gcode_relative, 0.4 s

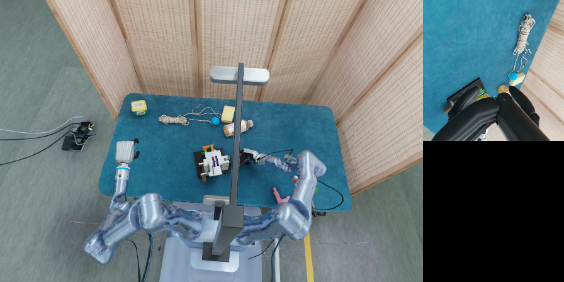R 387 -75 70, -25 97 2, 82 22 -53, 88, tips -41 83 131, -51 153 137, -53 87 95, -55 85 65, -70 83 53. L 352 422 218, 54 -47 -70, 81 8 57, 39, tips 23 97 120, 45 125 139, 38 76 82, 48 74 63, 62 70 51. Camera -155 32 1297, 47 2 -88, 8 -100 2

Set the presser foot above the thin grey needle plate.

T1 G91 G1 X9.5 Y-26.4 Z14.2 A0.0 B0.0 C0.0 S94.0
T2 G91 G1 X0.0 Y0.0 Z0.0 A0.0 B0.0 C0.0 S43.7
